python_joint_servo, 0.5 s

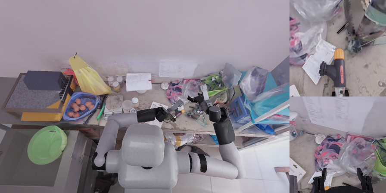R joints -11 59 23 -122 69 59 -5, 468 -330 221, 78 20 -59, 26 -97 2, 70. L joints -58 2 85 -83 -97 49 41, 378 -204 17, 24 -44 -87, -81 -59 7, 22. Camera -84 -4 1178, 49 3 -87, 2 -100 -2
right.servo_j([-0.194, 1.038, 0.400, -2.137, 1.205, 1.028, -0.090])
right.gripper.move(0.070)
left.servo_j([-1.017, 0.027, 1.483, -1.452, -1.696, 0.860, 0.724])
left.gripper.move(0.022)

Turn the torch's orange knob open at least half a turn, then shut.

right.servo_j([-0.266, 1.058, 0.469, -2.116, 1.243, 0.976, 0.024])
right.gripper.move(0.046)
left.servo_j([-1.083, 0.113, 1.481, -1.556, -1.674, 0.930, 0.642])
left.gripper.move(0.000)
